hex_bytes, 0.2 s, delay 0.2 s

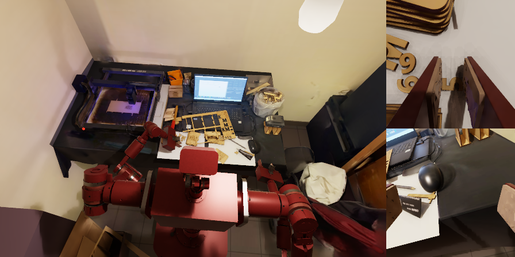R 460 1191 487, 8 39 92, 94 29 -20, 74. L -72 1251 647, 58 81 1, 1 0 -100, 16. Camera 1268, 1 85 53, 100 -2 0

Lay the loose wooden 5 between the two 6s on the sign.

8008008008008008000068EC81A731800800800DC5
